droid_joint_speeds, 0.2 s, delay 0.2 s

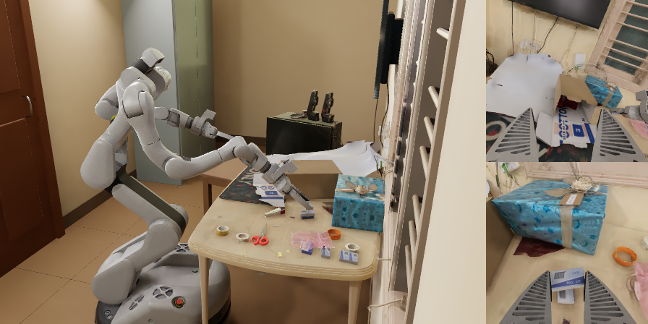R joints -33 0 -16 -96 23 -63 -25, 691 -89 73, 73 6 -68, 9 -100 1, 61. L joints 125 -15 -9 -165 -18 23 -12, 351 251 246, 95 -3 -32, 8 -95 30, 119. Camera 573 -1834 894, -9 94 -34, 100 9 0

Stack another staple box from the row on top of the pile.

[-0.01, -0.01, -0.01, 0.04, -0.01, 0.05, 0.02, 0.53, 0.00, 0.00, 0.00, 0.00, 0.00, 0.00, 0.00, 0.01]
